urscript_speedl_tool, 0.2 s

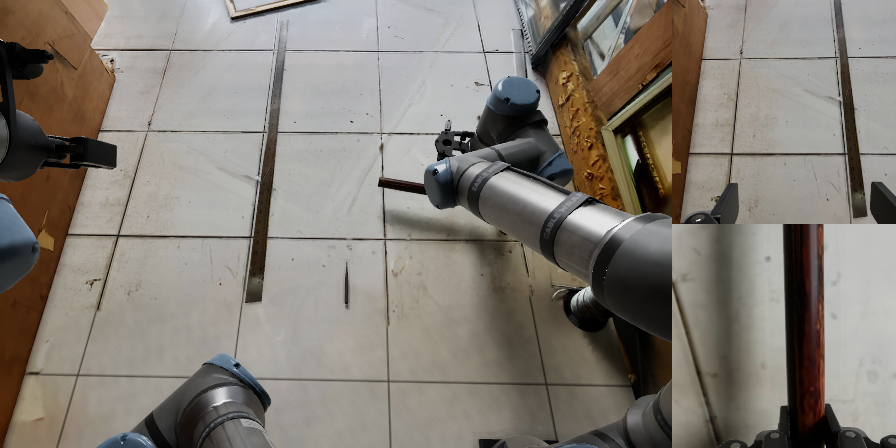R 285 837 510, 0 100 0, 21 0 98, 25. L -338 462 336, -1 88 47, 100 2 -1, 88. Camera 892, -1 89 47, 100 1 0

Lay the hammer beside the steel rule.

speedl(in_tool([0.220, 0.017, -0.001, -0.01, 0.01, -1.03]), a=5) # right
rq_move(255) # right
speedl(in_tool([0.000, 0.000, 0.000, 0.00, 0.00, 0.00]), a=5) # left
rq_move(1) # left
